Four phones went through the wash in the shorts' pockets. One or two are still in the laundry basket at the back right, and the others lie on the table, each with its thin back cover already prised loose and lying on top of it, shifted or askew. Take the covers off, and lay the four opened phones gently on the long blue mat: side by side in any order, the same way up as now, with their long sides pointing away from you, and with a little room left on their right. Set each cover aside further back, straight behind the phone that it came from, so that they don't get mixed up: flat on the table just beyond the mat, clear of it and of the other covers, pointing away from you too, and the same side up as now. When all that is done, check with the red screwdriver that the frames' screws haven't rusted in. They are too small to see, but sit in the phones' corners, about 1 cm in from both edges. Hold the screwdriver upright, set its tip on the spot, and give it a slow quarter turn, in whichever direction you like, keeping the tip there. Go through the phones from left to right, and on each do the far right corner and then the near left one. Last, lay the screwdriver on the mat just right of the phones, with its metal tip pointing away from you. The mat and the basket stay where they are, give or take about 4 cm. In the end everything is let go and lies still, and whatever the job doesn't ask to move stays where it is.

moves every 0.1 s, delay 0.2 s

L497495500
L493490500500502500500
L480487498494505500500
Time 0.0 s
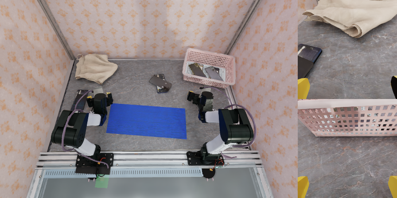C559 R587722393509546588598511484094 L426720386468541586595509531093

L469482496490508500500
L464484492485511500500
L469490489481515500500
L474501482476518499500
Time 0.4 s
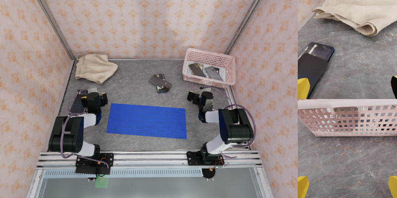C559 R587722393509546588598511484094 L414717384468547582594511531093

L477508477474519499500
L479510474474519497500
L481510473475519496500
L481506472477519495500
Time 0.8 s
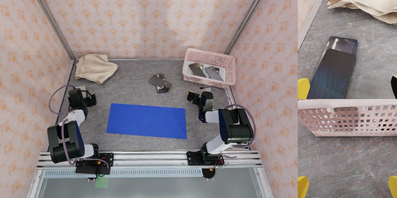C559 R587722393509546588598511484094 L400717378475565572597515520093

L480505470478519495500
L482509470478518494500
L487512472480517494500
L494512477484516494500
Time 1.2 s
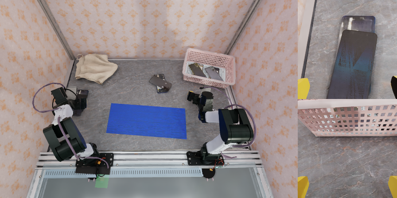C559 R587722393509546588598511484094 L389717370484579560599515507093

L501515482488513494500
L504515488491511495500
L505514492494509496500
L503510495495507497500
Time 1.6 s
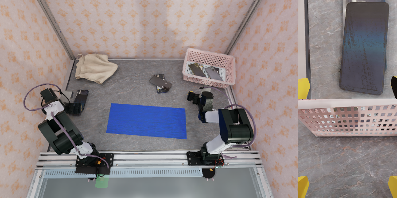C559 R587722393509546588598511484094 L385722365491586550599512497093

L501507496497505497500
L501506497497505497500
L501505497498504497500
L504505497498503497500
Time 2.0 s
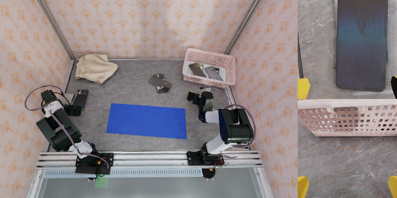C559 R587722393509546588598511484094 L385726363495589545599510491093

L506504496498503496500
L506504496498502496500
L506504496498502496500
L506504496498502496500
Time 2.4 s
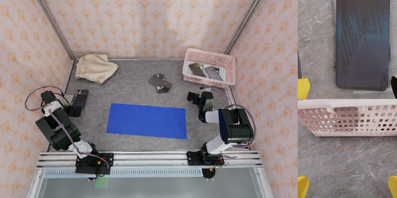C559 R587722393509546588598511484094 L385727362495590544599510490093

L506503496498502496500
L506503496498502496500
L506503496498502496500
L506503496498502496500
L506503496498502496500
L505503497499501496500
L504501499
L502499501
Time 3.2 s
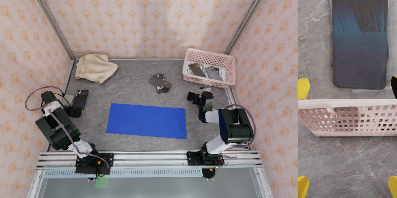C559 R587722393509546588598511484094 L386728361498590543599508489093

L501499501
hold
hold
hold
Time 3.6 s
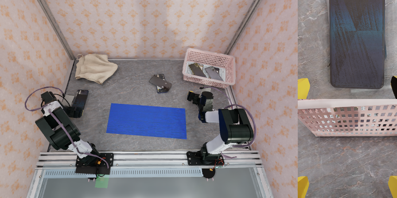C559 R587722393509546588598511484094 L386728361499590543599507489093

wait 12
L501503499499500500500
L501506499498500499500
L501507499
L501508498497500498500
L502508498498500498500
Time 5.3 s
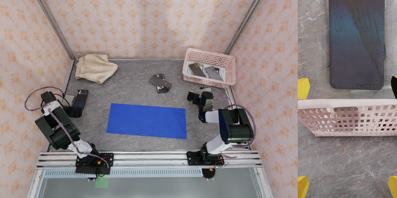C559 R587722393509546588598511484094 L386729361500591542599505488093

L501507498498500499500
L502508498498500498500
L502509498497500498500
L502509498497500498500
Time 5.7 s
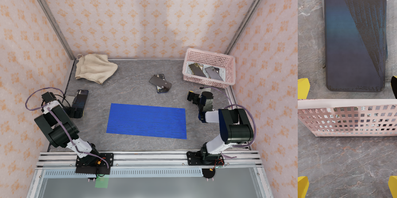C559 R587722393509546588598511484094 L387731361502591540599503488093

L502508498
L502507498498500499500
L502508497498500499500
L503509497497500498500
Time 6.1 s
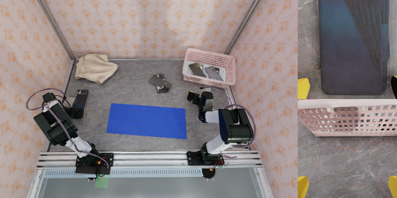C559 R587722393509546588598511484094 L387734361503592538599501488093

L503510497497500498500
L503510497497500498500
L503511496497500498500
L500500500500500500500
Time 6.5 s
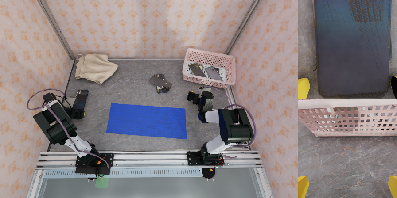C559 R587722393509546588598511484094 L387735361505593537599500488093

L500500500
hold
hold
L501501499500500500463
L501503499499500499463
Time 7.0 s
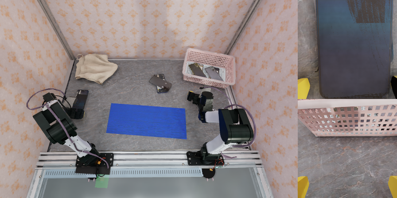C559 R587722393509546588598511484094 L387735361505593537599500488093

L501503499499500499480
L501502499499500499483
L501501498499500500483
L501500499500500500483
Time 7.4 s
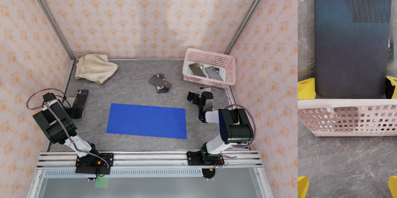C559 R587722393509546588598511484094 L387735361505593537599500488075

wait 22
L499495501501500501490
L498489503502500502490
L495475507505500504490
L492461511507500506490
L499453514507499505490
L506449517506499503490
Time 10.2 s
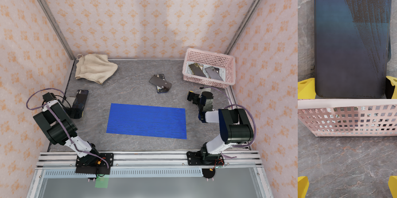C559 R587722393509546588598511484094 L387732361503592539599501488075

L518453519505498501490
L528460520503498499490
L535473520502497498490
L536481520501495499490
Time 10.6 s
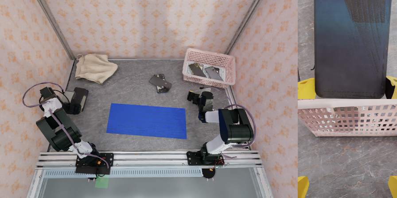C559 R587722393509546588598511484094 L392720365502590544599504487075

L535486521501494500490
L534488522501493501490
L532489523501492501490
L531490524502491501490
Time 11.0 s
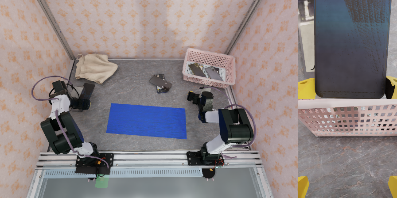C559 R587722393509546588598511484094 L406717370507590543599500485075

L530492526502491502490
L529494529502491502490
L529493532503491503490
L530492535505491503490
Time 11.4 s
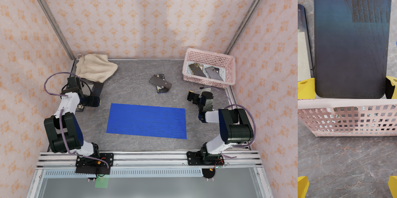C559 R587722393509546588598511484094 L420718373508592539599497487075

L531491536506491503490
L532490537508490503490
L533489538508490503490
L534490538509490503490
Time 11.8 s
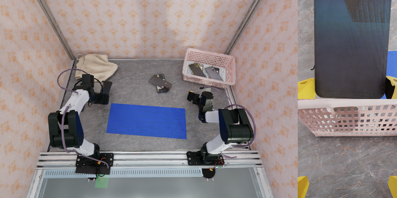C559 R587722393509546588598511484094 L433718378508592537599496488075

L535493537508490503490
L535497537508490503490
L531505535508491502490
L525509533508491502490
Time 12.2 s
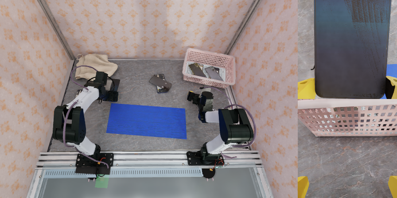C559 R587722393509546588598511484094 L446719382506593537600497491075

L518509530508492501490
L512508528507493501490
L509506526508494501490
L508505524507495501490
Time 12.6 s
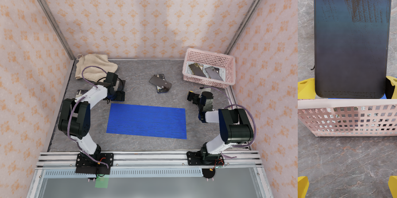C559 R587722393509546588598511484094 L453725385505593536600497495075

L507505522507495502490
L507505520506496502490
L506506519506496502490
L505506518506497502490
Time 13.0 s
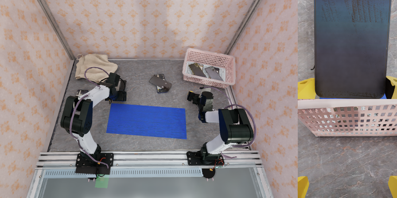C559 R587722393509546588598511484094 L454728386505593536600496497075

L504504517506497502490
L503505515505497503490
L502505512504497503490
L501505511504497503490
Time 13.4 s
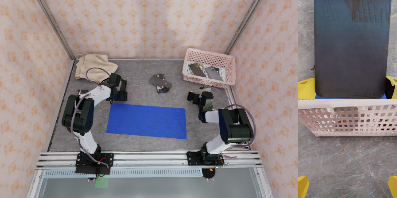C559 R587722393509546588598511484094 L455729387505593537600495497075

L500504511504497503490
L500504512504497503490
L501503512504498503490
L501503513505498503490
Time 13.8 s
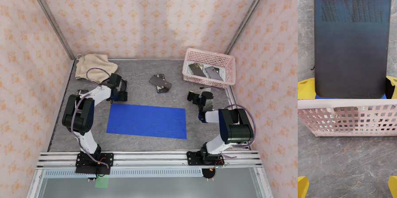C559 R587722393509546588598511484094 L455730387505593537600495498075

L500503513504498503490
L500503513504498503490
L501503512504498503490
L501503512504498503490
L500503512504498503490
L500502512504498503490
L501502512504498503490
L501503512504498503490
L501503512504498503490
L501503512504498503490
L500503512504498503490
L500502512504498503490
L501501511504498503490
L501499511504498502490
L501499511504498502490
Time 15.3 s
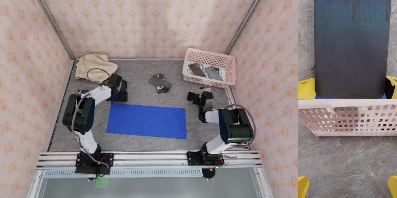C559 R587722393509546588598511484094 L455731387504593537600496498075

L501500511504498502490
L501499511504498502490
L501500511504498502490
L501500510504498502490
L501500510504498502490
L501500510504498502490
L501500510504498502490
L501500509503498502490
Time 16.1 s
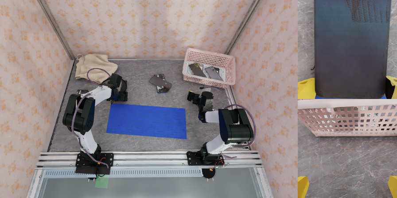C559 R587722393509546588598511484094 L455730388504592538600497499075

L501500509503498502490
L501500509503498502490
L501500510503498502490
L501500511503499502490
L501500511503499502490
L501499512503499502490
L501498512504499502490
L501498512504499502490
L501497512504499501490
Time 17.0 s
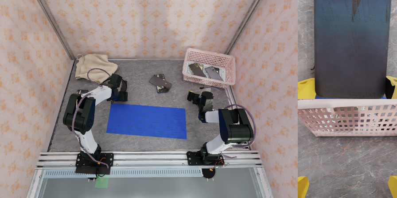C559 R587722393509546588598511484094 L455731387504593537600497499075

L501497512504499501490
L501497512504499502490
L501497512504499502490
L501497512504499501490
L501497512504499501490
L501497512504499502490
L501497512504499502490
L501497512504499501490
L501497512504499501490
L501497512504499502490
L501497512504499502490
L501497512504499501490
L501497512504499501490
L501497512504499502490
L501497512504499501490
L501497512504499501490
L501497512504499502490
L501497512504499501490
L501497512504499501490
L501497512504499501490
L501500511503499502490
L501503511502499502490
L501504510502499502490
L501503510502499502490
L501502510502499502490
L501502510502499502490
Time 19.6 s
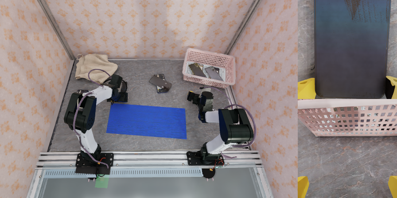C559 R587722393509546588598511484094 L455734387503594535600498499075

L501503509
L501503509502499502490
L500500500500500500490
hold
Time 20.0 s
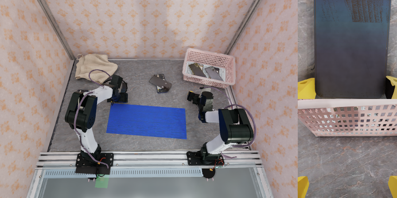C559 R587722393509546588598511484094 L455735387502594534600498499075

hold
hold
L499500500500500500514
L500500500500500500511
L499500500500500500509
